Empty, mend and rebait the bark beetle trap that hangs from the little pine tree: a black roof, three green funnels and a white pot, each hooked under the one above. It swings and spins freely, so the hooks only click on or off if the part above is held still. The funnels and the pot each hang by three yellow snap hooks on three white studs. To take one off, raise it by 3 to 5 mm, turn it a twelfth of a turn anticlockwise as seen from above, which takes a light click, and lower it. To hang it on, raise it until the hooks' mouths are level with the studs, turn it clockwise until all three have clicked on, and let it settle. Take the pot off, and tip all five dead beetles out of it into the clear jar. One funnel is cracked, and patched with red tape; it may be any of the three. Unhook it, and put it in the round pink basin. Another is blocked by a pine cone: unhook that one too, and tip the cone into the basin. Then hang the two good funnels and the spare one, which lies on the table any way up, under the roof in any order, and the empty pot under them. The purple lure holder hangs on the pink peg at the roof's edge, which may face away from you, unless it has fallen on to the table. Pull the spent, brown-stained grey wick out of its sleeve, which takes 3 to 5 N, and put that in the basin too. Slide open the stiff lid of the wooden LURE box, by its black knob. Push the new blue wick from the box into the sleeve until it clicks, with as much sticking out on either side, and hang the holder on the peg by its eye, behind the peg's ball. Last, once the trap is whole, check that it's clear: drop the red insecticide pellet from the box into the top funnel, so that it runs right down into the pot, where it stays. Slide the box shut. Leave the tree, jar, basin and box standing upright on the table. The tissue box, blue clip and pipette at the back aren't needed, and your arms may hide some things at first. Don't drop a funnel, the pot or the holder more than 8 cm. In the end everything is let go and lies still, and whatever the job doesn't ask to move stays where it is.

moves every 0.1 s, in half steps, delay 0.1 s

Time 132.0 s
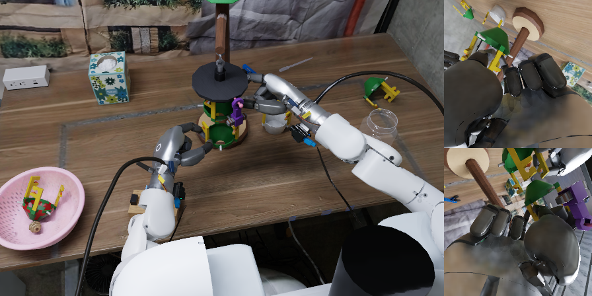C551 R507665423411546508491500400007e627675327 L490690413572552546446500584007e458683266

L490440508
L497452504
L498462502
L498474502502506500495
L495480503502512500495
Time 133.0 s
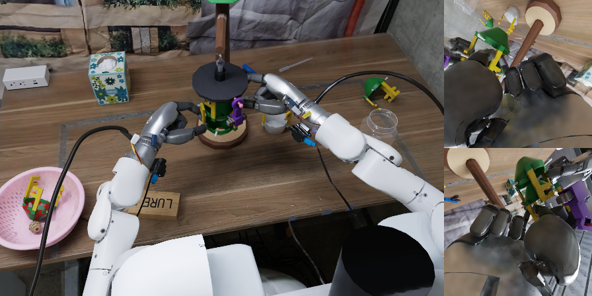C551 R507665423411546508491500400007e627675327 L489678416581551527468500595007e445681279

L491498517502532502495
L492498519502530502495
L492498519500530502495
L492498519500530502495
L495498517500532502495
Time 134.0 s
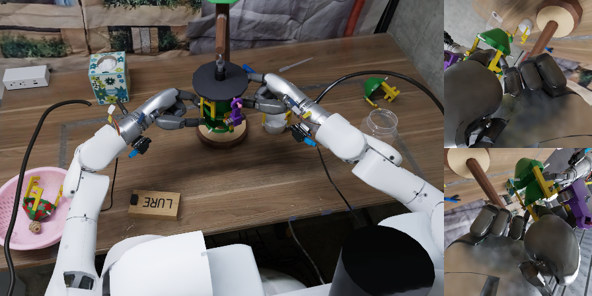C551 R507665423411546508491500400007e627675327 L487678420585552497504500600007e436676304

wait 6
L498500500500498500522
L498500500500498500522
L498500500500500500515
R505502505 L503496496
R505502507 L502496498
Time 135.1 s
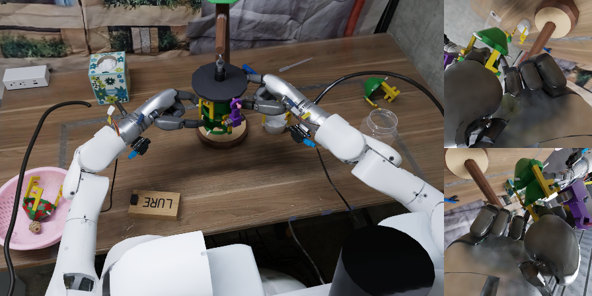C551 R507665422411546507492500400007e627675327 L487679420585552498502500600024e435676303

R503502505 L503496496
R503502505 L503496496
R503500505 L505496497
R503500505 L505496497
R503502505 L480496496
R503502505 L458496496
R503500505 L443494502
R503500505 L440494503
R506500501500516500496 L465494502
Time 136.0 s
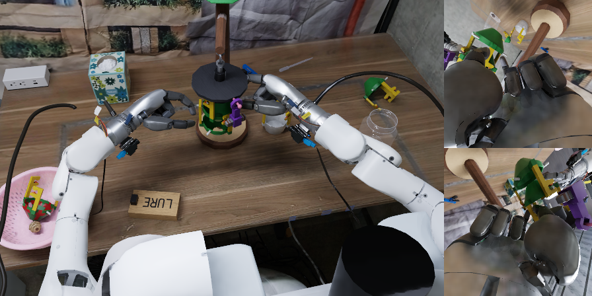C551 R507665422411546507492500400007e627676326 L479679420585552497503500600024e434675304

R507500497500530500496 L486494501
R499500484500536500496 L500494498
R497500481500536500496 L502494498
R494502479498534502496 L503494496
R494502479498534502496 L503494496
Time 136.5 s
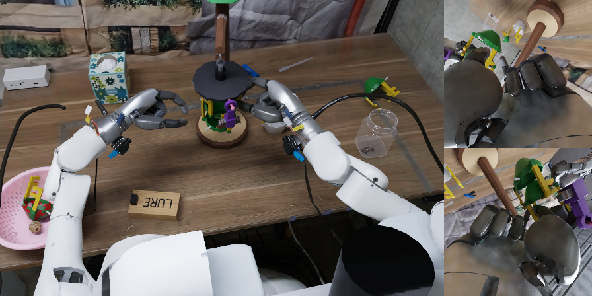C551 R508665421417546532465501406007e619682321 L475679420585553498503500600024e433674305

R492502480498534502496 L503494496
R489502482498534502496 L503494496
R488504486498520502523 L503494496
R489504492500504500523 L502498498
R502500502502502498515
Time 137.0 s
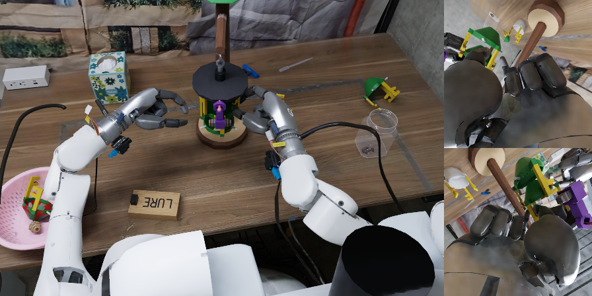C551 R507665417426546550444499417016e603688317 L476678420585553497503500600024e433674305

R507498505
R505498505
R505500505
R505500505
R505500505
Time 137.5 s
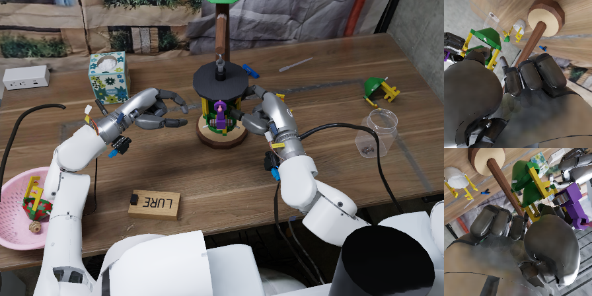C551 R507665417426546550443500418024e603688316 L476678420585553497503500600024e432674306

R505500505
R532500492
R556500474
R545500478
R548506495498500500500
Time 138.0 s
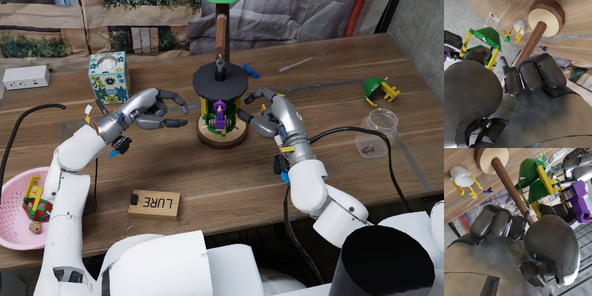C551 R513665414427546551443500418024e609687313 L476678420585553497503500600024e433674306

R562510507498502498500
R559510511
R553512520498504498500
R557516531
R572518542499504496500
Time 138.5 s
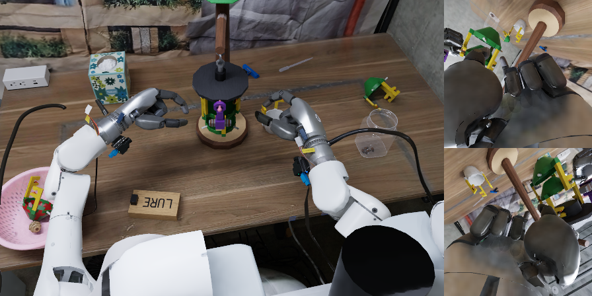C551 R524668416427547550443499418024e617683306 L476678420585553497503500600024e433674306

R553514530499504496500
R551512530499504496500
R557516533498504498500
R572520542497506495500
R552514528499504496500
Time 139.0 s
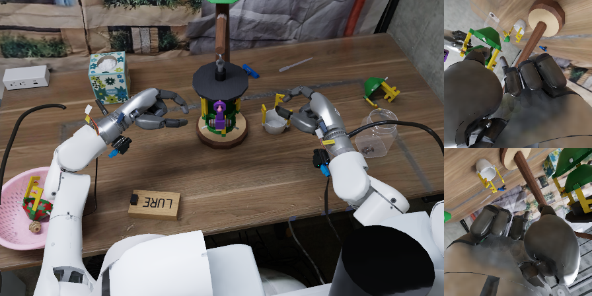C551 R537672424429549551441498419024e624680303 L476678420585553497503500600024e433674306

R551512530501504496500
R555518533499502496500
R570522539497504495500
R552512528499504496500
R552512528499504496500
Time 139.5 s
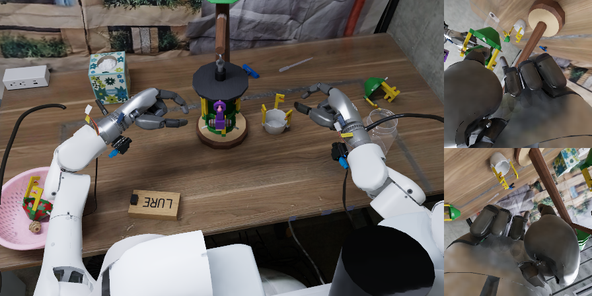C551 R549676431432552551439498421024e628677302 L476678420585553497503500600024e433674306

R555516533498504498500
R570520541497506495500
R550514528
R550510528
R555514533498502498500
